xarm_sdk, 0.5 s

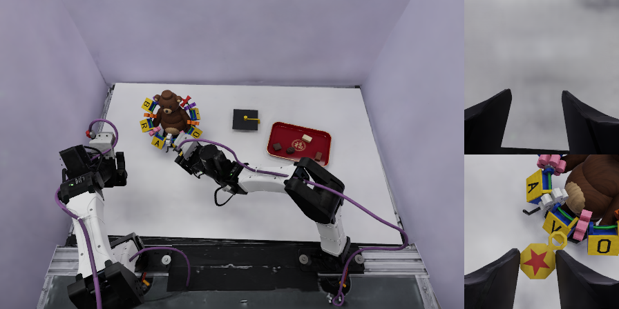R 318 170 136, 60 76 -26, 80 -55 24, 35. L 234 375 159, 71 1 -70, 1 -100 0, 54. Camera -172 12 949, 52 0 -86, -1 -100 0
right.set_servo_cartesian([317.9, 169.7, 135.8, 137.8, -69.3, 96.1])
right.set_gripper_position(342)
left.set_servo_cartesian([234.3, 374.8, 159.0, -179.7, -45.5, 0.1])
left.set_gripper_position(524)

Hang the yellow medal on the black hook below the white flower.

right.set_servo_cartesian([324.6, 225.8, 132.2, 139.7, -68.2, 95.6])
right.set_gripper_position(240)
left.set_gripper_position(518)
